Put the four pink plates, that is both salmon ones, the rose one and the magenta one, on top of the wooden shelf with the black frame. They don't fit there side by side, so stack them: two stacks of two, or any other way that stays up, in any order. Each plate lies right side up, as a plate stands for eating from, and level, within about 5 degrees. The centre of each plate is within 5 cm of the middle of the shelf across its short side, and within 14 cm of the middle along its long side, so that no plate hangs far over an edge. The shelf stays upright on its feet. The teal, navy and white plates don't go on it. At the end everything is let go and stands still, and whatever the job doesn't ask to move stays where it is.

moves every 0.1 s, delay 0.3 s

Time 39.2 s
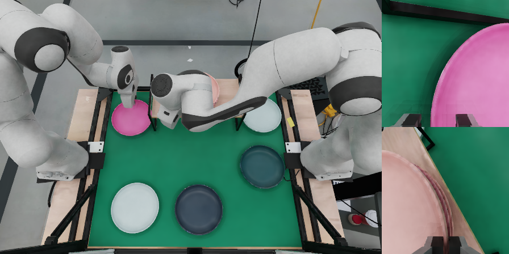C566 R493698356520594527453533418005e591596326 L430742390499597474498474403030e403594348

R501503501 L500505501
R501503500 L500504501
L500502501
R500500500500500500526 L500500501499500500469
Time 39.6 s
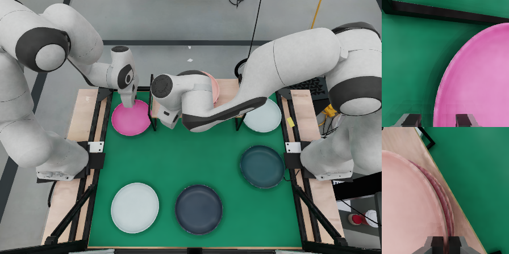C566 R493699357519594529453534419005e591596326 L430742391499597474498474403030e403594349

R500499500500500500526 L500499500500500500469
R500499500500500500523 L500498500499500500485
L500498499499500500495
L500498499499500500495
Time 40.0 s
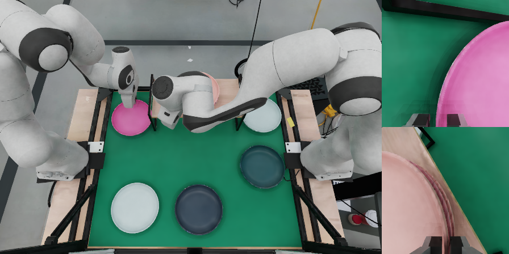C566 R494700357519594529452535419018e590596326 L430744391499597474498474403010e404595350

L500498499499500500495
hold
R499493499 L500494499
R498488497 L500489499
R494471491 L500475499
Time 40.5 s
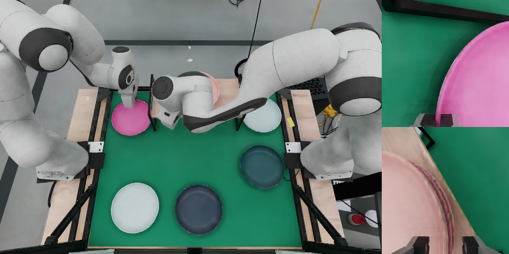C566 R494700357519594529452535419031e590596326 L430744391499597475498474403004e404595350

R492455486 L499461499
R491438481 L498445499
R490427476 L497434497
R494444480 L497446493
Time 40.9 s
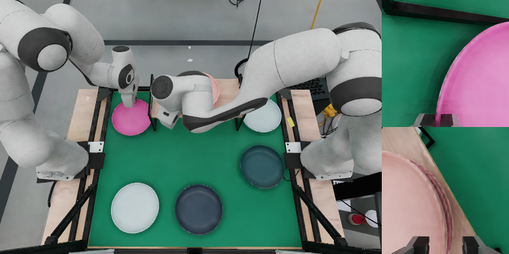C566 R492697356518594530452535419031e591596325 L430742392499597474497474404004e403594348

R498465486497500498500 L496463489
R502487493497500497500 L495481487
R503499498497500497500 L494493487500499503495
R503502498497500496500 L495497489500499503495
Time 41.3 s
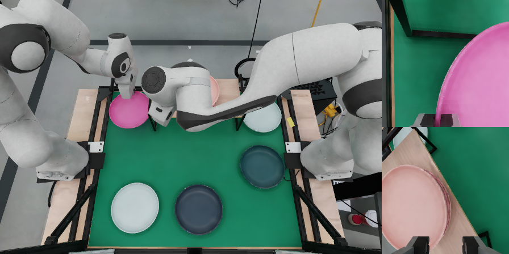C566 R489679351516593532451536420031e594593322 L431728394501596474497474404004e395588343

R503502498497500497500 L497497492
R502501499497499497500 L499496496
R500500499498499498500 L499496500
L499497501
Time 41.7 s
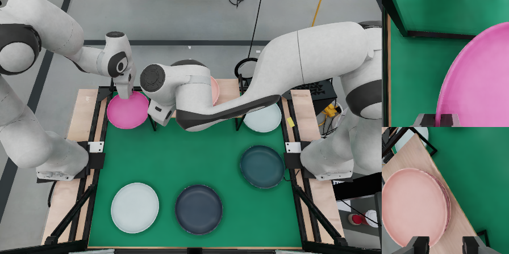C566 R489677350517593531451536420031e595592322 L430725392499596473497473404004e392585340

R497499500 L499498502
R497500500
hold
hold
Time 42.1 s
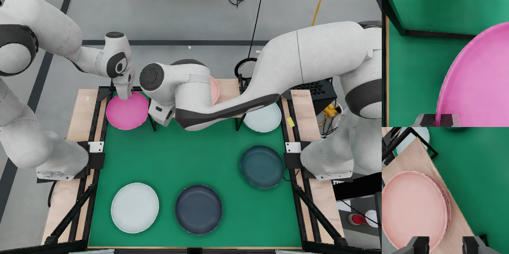C566 R490677350519594530453535419031e595592322 L430724391499597474498474404004e391585338

hold
hold
hold
hold
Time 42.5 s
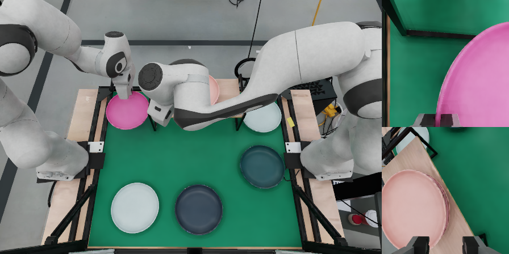C566 R489677350519594529453535419031e594593322 L429724391499597474498474403004e391584338

R509498497499500501540 L489493501500498500495
R517498494498500501540 L477484503500495500495
R525497491497499502535 L469472504500492500495
R532496489497499503513 L466461504500491500495
R537494488497498504500 L467454502500490499495
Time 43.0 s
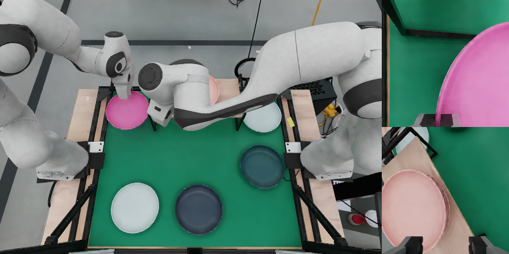C566 R489677349519594529453535419054e595593322 L429724391499596474499474404004e390584338

R531494491497498504500 L477463499501492498495
R534495490497498505500 L486460498501492498495
R536496490497498505500 L493458498501491498495
R540497488497498505500 L497453500500490499495
